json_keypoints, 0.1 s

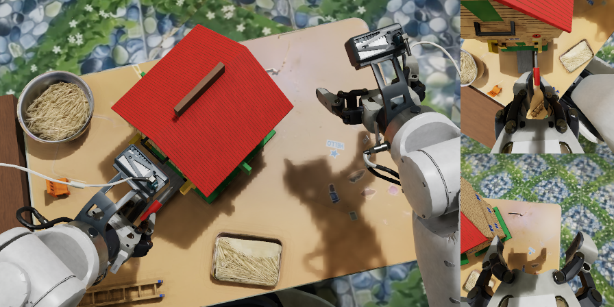R 450 -223 167, 77 15 -62, 19 -98 0, 126. L 299 108 138, 36 -44 -83, -77 -64 0, 11. Camera 164 8 949, 25 -4 -97, -14 -99 0
{"right": {"points": [357.4, -240.8, 242.0, 436.1, -151.2, 167.7, 463.3, -294.9, 167.1]}, "left": {"points": [256.1, 161.0, 236.7, 287.2, 98.7, 137.8, 310.8, 118.3, 137.7]}}

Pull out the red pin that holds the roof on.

{"right": {"points": [366.4, -199.7, 277.4, 429.9, -106.7, 193.4, 471.2, -246.9, 196.6]}, "left": {"points": [243.2, 208.1, 200.8, 274.7, 157.1, 96.4, 289.5, 170.5, 96.2]}}
